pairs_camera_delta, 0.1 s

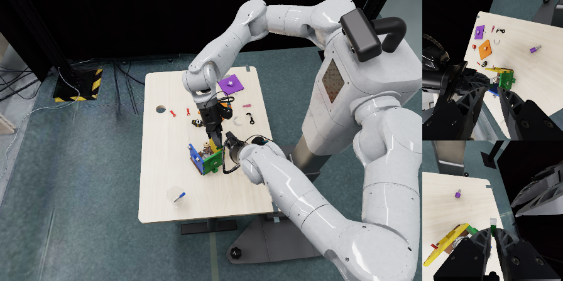R 26 18 989, 27 89 36, -23 42 -88, 7. L 63 25 933, -28 -14 95, 51 82 27, 23. Camera 1071, 0 -50 -86

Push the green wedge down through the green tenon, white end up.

R: position x=+0 y=+0 z=+0 rotation rx=-0.1 ry=+0.0 rz=+0.0 grip=-7 | L: position x=-4 y=-1 z=+13 rotation rx=-0.1 ry=+0.0 rz=-0.1 grip=+1
